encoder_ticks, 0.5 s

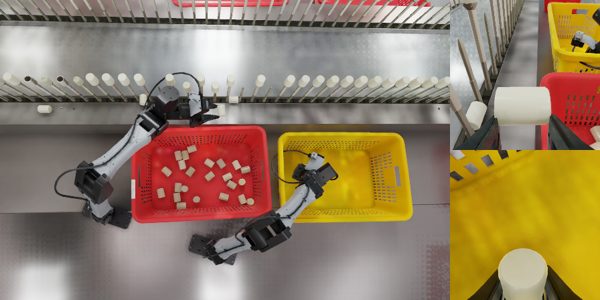R joints -35 126 98 -39 -13 -26, 442 -497 -65, 44 -4 -90, -10 -99 -1, 27. L joints -20 114 100 -7 43 14, 489 -69 165, 40 -87 -27, -91 -42 2, 36. Camera 202 -146 1081, 18 0 -98, 32 -95 6
1652,3481,3163,1604,1902,1748,27,1817,3351,3182,1967,2533,2207,36

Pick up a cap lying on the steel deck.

1652,3481,3162,1604,1902,1748,46,1817,3351,3182,1967,2533,2208,31
